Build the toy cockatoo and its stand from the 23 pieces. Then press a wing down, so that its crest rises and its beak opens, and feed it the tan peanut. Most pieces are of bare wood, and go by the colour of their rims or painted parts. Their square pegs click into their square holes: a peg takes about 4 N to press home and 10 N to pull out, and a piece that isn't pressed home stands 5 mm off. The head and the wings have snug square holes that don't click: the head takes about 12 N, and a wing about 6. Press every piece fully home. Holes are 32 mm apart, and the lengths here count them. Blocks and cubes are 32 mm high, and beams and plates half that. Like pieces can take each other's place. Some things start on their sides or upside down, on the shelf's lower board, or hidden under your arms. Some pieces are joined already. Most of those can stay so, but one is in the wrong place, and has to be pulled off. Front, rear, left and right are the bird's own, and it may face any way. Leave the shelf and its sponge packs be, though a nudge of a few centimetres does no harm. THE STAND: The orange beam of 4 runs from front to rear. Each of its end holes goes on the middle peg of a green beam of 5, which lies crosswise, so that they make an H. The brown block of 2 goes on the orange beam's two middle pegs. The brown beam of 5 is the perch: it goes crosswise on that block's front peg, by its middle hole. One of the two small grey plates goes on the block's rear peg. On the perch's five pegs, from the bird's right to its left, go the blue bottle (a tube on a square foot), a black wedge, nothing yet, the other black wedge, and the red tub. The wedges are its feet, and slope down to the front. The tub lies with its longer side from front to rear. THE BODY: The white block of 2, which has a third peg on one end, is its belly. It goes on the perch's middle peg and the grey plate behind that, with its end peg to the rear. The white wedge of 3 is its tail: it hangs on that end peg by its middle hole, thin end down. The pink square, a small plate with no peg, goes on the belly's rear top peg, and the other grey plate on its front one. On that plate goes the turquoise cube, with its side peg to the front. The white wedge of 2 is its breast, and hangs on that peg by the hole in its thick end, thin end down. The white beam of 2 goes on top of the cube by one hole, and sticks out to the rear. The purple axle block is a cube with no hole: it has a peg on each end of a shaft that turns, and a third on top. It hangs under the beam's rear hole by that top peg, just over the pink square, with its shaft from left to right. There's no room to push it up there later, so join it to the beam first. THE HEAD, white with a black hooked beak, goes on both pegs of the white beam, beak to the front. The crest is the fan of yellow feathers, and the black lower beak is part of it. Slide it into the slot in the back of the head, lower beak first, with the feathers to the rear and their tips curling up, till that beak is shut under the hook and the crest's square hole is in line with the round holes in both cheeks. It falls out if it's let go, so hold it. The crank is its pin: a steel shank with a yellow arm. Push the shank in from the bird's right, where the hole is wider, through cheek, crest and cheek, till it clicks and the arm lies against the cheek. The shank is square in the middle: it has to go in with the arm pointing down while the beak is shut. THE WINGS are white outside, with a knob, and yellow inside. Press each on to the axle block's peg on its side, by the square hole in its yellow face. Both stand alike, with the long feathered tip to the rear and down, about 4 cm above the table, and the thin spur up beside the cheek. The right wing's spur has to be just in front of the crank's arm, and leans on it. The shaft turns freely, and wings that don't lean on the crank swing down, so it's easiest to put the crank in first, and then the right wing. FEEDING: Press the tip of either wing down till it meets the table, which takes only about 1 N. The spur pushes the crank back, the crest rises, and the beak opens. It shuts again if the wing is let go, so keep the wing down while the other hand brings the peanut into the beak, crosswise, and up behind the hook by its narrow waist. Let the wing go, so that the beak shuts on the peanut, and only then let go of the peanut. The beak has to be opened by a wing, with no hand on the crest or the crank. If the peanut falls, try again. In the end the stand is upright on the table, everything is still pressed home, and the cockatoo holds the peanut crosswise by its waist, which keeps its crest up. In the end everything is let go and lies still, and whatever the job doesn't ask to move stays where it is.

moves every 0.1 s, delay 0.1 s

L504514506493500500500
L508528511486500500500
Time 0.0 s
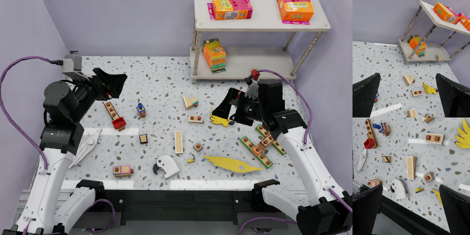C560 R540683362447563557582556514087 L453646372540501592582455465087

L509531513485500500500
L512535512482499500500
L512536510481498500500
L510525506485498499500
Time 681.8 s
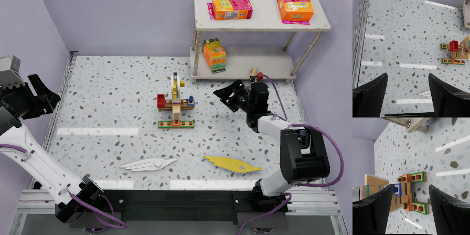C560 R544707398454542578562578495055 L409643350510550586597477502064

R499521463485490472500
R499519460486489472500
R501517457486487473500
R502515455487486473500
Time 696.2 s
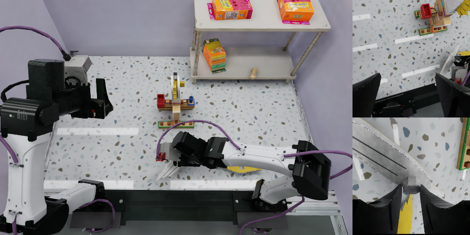C560 R511720335462585537503461592026 L446649346529569566596482476085

R517467529520486514490 L528505490502497507500
R514466530520486514490 L528505492503497507500
R513467531520485514490 L529504494505498506500
R510466532521485514490 L531503497506497505500
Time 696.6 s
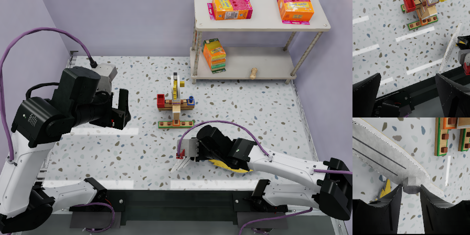C560 R523716343453575547502448585027 L459650340533570564593487466085

R506463534521483514490 L533502500507496503500
R502461534521483513490 L534500503509495501500
R496459534521480514490 L536499511510492500500
R490458533521479514490 L538498518511490499500
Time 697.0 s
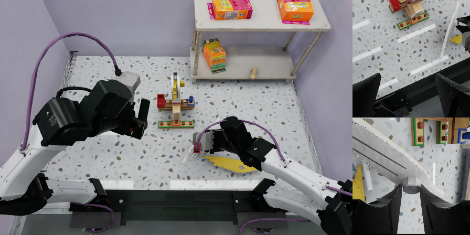C560 R532711353446564554502437578027 L472652336534569563591492459085

R487459531521477514490 L539499523512488498500
R481460528521476514490 L538499531512486498500
R478463526521475514490 L535499536513484497500
R476464524521475513490 L532499539512483497500
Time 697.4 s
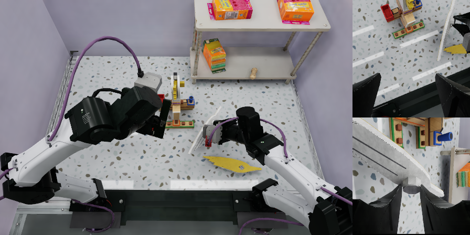C560 R535706362435553554500429570027 L484655340530566569593496463085

R475465522521475513490 L529500542512483496500
R475466520521475513490 L526501544512483496500
R474466518521476513490 L522499546513483496500
R475465516522476513490 L517501549513482496500
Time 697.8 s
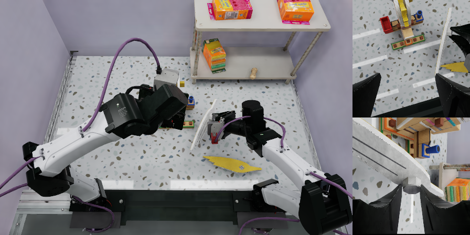C560 R532705368423543547496423564026 L494660349522563575596500473085

R475465514523476513490 L514504551512482497500
R476465513523477513490 L511505550512482497500
R476465513524476513490 L508508549511483498500
R476465513526474514490 L506509549511484498500
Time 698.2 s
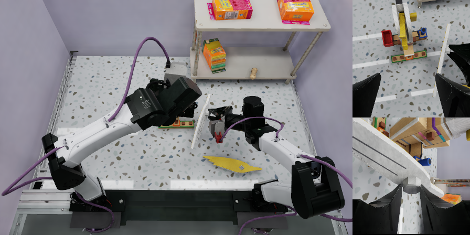C560 R529704372413532538494417555026 L500665362512558580599501485085

R480465510524478511490 L502504537510487498500
R482462510526478512490 L499504533509489498500
R482457509529477512490 L497506529508490499500
R483460511531475513490 L495509528507491500500
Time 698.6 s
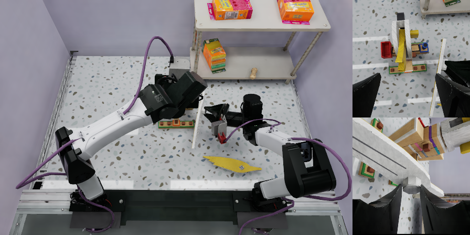C560 R525704375406521528494411545026 L502669372506554584600499493085

R484466511532475512490 L494513526506491502500
R485471509531476511490 L494512520505493503500
R486473508530478510490 L494508516505494503500
R487477508527481508490 L494504513505495503500
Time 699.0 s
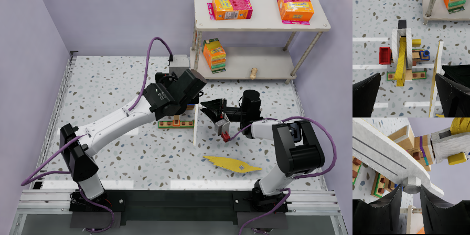C560 R522703379401508514496404529026 L503673377503553585600498498085

R489481507523485506490 L493502511505495503500
R491484506519488505490 L493502509504496503500
R493484503516491504490 L492502508504496504500
R493486503513492503490 L492502507503496504500
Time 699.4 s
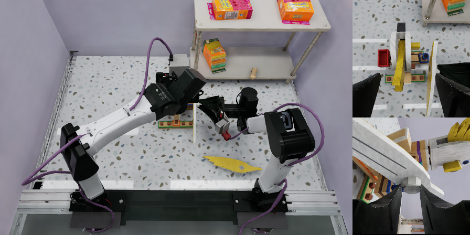C560 R520703381400502505498401516026 L503673379503552585600497498085

R493488504511493503490 L492502506503496504500
R493489505510494502490 L492502506503495504500
R494492505509494502490 L492502506503495504500
R494492504507495502490 L492502506503496504500
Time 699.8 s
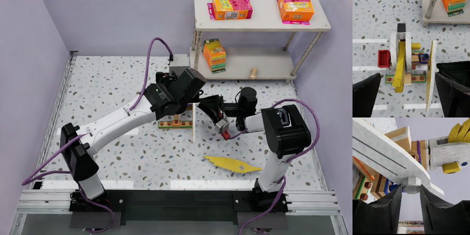C560 R519704383400501503499401512026 L503673379503552585600497498085

R494491504508495502490 L492501506503496504500
R494491503507495502490 L492500505503496503500
R495489502506495501490 L492500505503495503500
R495488501506495501490 L492500505503495503500
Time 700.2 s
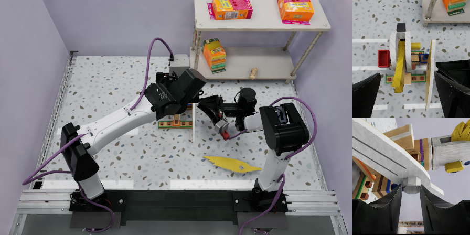C560 R519705383400501503500401510026 L503674379503552585600498498085

R495488501506495501490 L492500505503495503500
R495488500506495501490 L492500505503496503500
R495488500506495502490 L492500505503496503500
R495487500505495502490 L492500505503496503500
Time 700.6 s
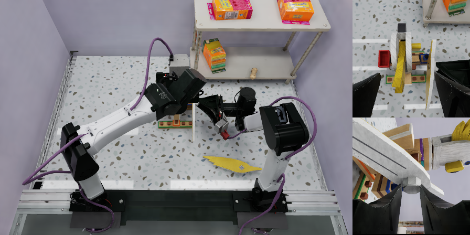C560 R519705384400501503499400510026 L503674379502552586600498498085

R495487500505495502490 L493501505503496503500
R495489500505495501490 L493501505503496503500
R495490500505495501490 L494501504503496503500
R495490500505495501490 L494501504502497503500
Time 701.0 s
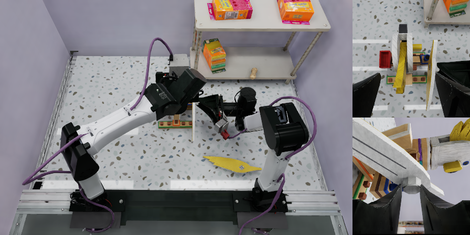C560 R519705384400500503500400509026 L502673379502551586600498499085

R495489500505495501490 L494501504502497502500
R495489500505495501490 L495502504502497502500
R495489500505495501490 L495501504502497502500
R495489500505495501490 L495502504502497502500
R495489500505495501490 L495501504502497502500
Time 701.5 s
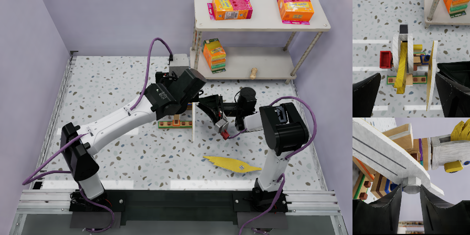C560 R519705384400500502500400509027 L502673379501551586600499499085

R496490500505496501490 L495502504502497503500
R496493498504496501490 L495501504502497503500
R496494498503497501490 L495501504502497503500
R496494499503497501490 L494501504502497502500
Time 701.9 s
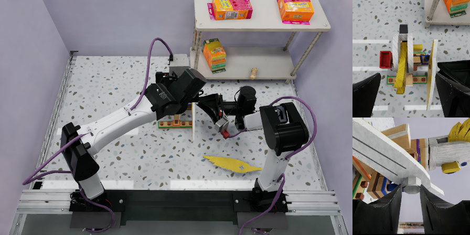C560 R519704384400500501500400508027 L502674380501551586600499499085

R496494499503497501490 L494500503502497502500
R496494499503497501490 L494500503502497502500
R496494499503497501490 L494500503502497502500
R496495499502497501490 L494500503502497502500
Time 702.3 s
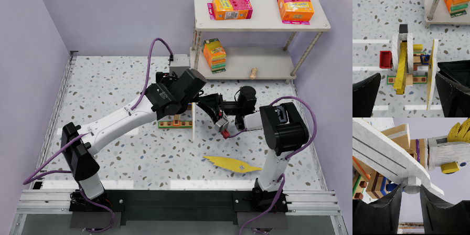C560 R519703384400500501500400507027 L502674380501551586600499499085

R496495499502497501490 L494500503502497502500
R496495498502497501490 L495500503502497502500
R496496498502497500490 L496500502502498502500
R496496498502497500490 L498500502
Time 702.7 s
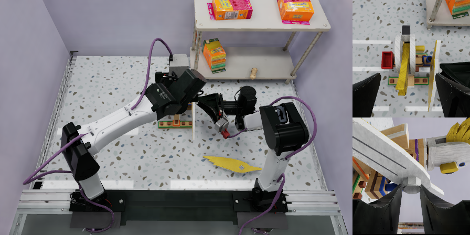C560 R519703384400500501500400507027 L501674380499550586600500501085

R496497498502497500490
R496495499502497501490
R496493499503497501490
R496493499503497501490
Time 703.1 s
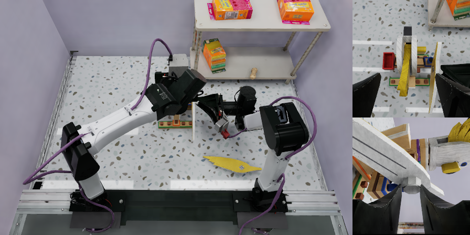C560 R519704384400500501500400507027 L501674380498550587600501502085

R496494499503497501490
R496494499503497501490
R496494499503497501490
R496495499502497501490
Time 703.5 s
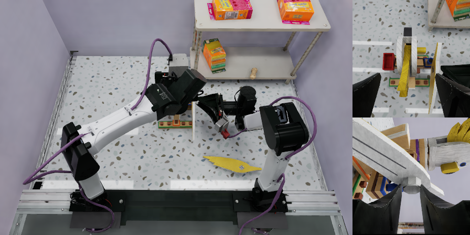C560 R519703384400500501500400507027 L501673381498549587600500502085

R496495498502497501490
R496495498502497501490
R496496498502497500490
R496496498502497500490
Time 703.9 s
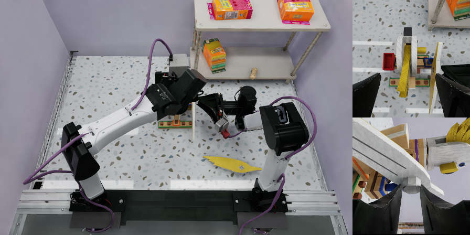C560 R519703384400500501500400506027 L501674381498549587600501502085

R496497498502497500490
R496495499502497501490
R496494499503497501490
R496494499503497501490
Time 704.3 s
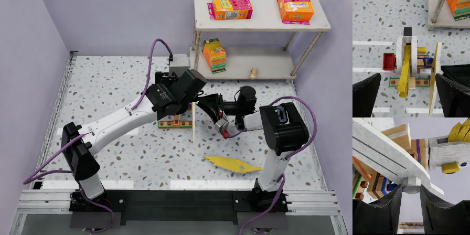C560 R519704384400500501500400507027 L501674381498549587600501502085

R496494499502497501490
R496495498502497501490
R496495499502497501490 L499506507499501499476
R496495498502497501490 L498510513499502499476
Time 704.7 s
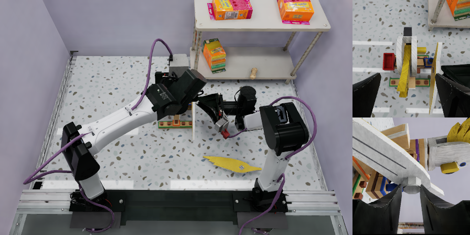C560 R519703384400500501500400507027 L501674381498549587600501502083

R496496498502497500490 L498511514499502499482
R496496498502497500490 L502510513499503498500
R496496498502497500490 L507509510499504497500
R496494499503497501490 L509509508499504497500
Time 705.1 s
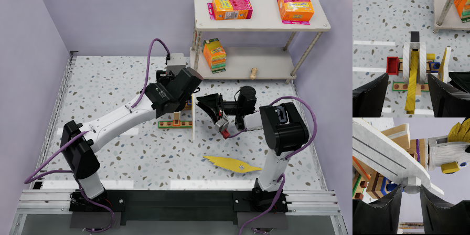C560 R519704384400500501500400508027 L498677385496549587600503503062

R496493499503497501490 L508509507499503498500
R496493499503497501490 L508508506499503498500
R496494499503497501490 L507507506499503497500
R496494499503497501490 L506507506499503497500
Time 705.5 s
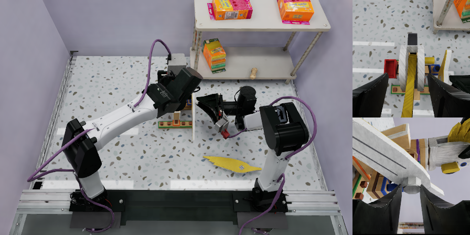C560 R519704384400500501500400507027 L499680387496549587600503503062

R496494499503497501490 L506507506499503497500
R496494499502497501490 L507505504499503497500
R496495499502497501490 L507503502498503497500
R496495499502497501490 L507502500498503498500
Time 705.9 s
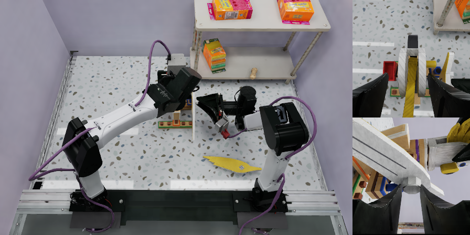C560 R519703384400500501500400507027 L499682389496549587600502503062

R497496499502497500490 L506501500498503498500
R497496499502497500490 L506500500499503498500
R497496499 L506499500499503497500
R497496499 L506499500499503497500
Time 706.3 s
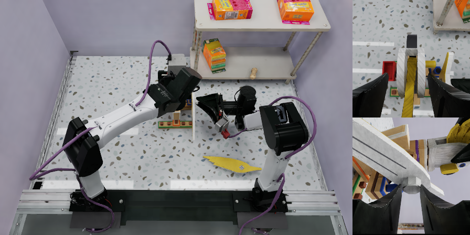C560 R519703384400500500500400507027 L499682389496549587600503503062

R497495499 L505500500499502497500
R497495499 L505500499499502498500
R497495499 L505500499498502498500
R497495499 L505500499498502498500
R497495499 L505500499499502498500
R497495499 L505500499499502498500
R497495499 L505500499499502498500
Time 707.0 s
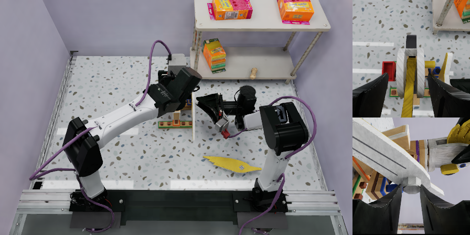C560 R519703384400500500500400506027 L499682389497549587600502502062

R498496499 L505500499498502498500
R499497499 L505500499498502498500
L505500499499502498500
R500498500 L505500499499502498500
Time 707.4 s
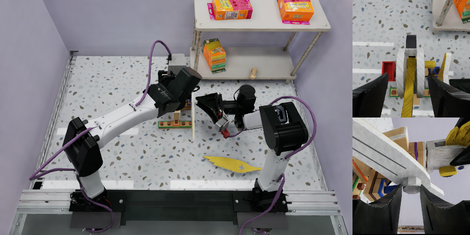C560 R518703384400500498500400505027 L499682389497549587600502502062

R500498500 L505500499499502498500
R500498500 L505500500499502498500
R500498500 L505500500499502498500
R500498500 L505500499499502498500
R500498500 L505500499499502498500
R500498500 L505500499499502498500
R500498500 L505500500499502498500
R500498500 L505500499499502498500
R500498500 L504500500499502498500
R500498500 L504500500
R500498500 L503499500
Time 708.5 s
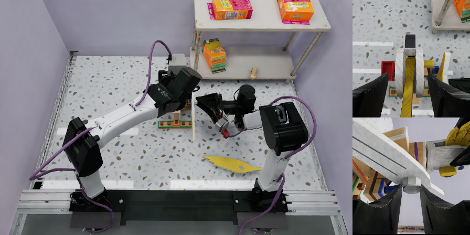C560 R518703384400500498500400505027 L500682389498550587600502502062

L503499500
L503499500
L502499500
L502499500
L502499500
L502499500
L503499500
L502499500
hold
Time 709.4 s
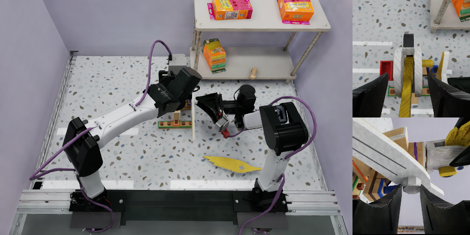C560 R518702384400500498500400505027 L500682389499550587600501501062

L501499500500500499460
L501498501500500499460
L501498501500500499460
L499499500500500500469
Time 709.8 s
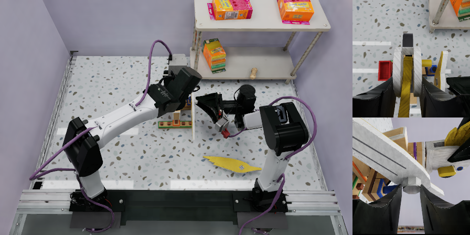C560 R518702384400500498500400505027 L501682389500550587600500500032

L499499500500500500469
L499499500500500500469
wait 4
L497513497496501504490
L495528493491502507490
L495531492491502508490
L494537490489502510490
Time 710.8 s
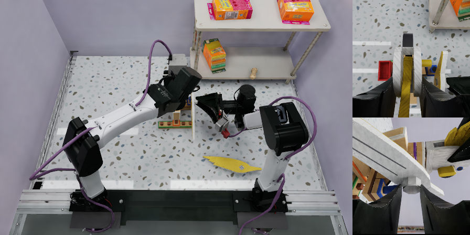C560 R518702384400500498500400505027 L501682389500550586600500500031

L493543488487502511490
L493543488487502511490
L492542488487502511490
L492542488488502512490
L492542488488502512490
L492542488488502512490
L492542488488502511490
L492542488488502511490
L492542488488502511490
L493538489489502510490
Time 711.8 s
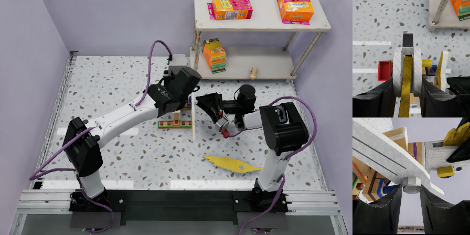C560 R518702384400500498500400505027 L501683389500550586600501500031

L493535490490501509490
L496517495495500505490
L499498500501499500490
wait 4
R497501499503501501490
R495502498506502502490
R492504498505502502490
R491511499502502501490
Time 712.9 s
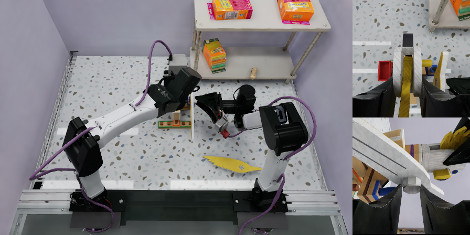C560 R517700383400499497501400499027 L501683389500550586600501500031

R492517501498503500490
R493518502496504500490
R496516503496504499490
R497515504495505499490
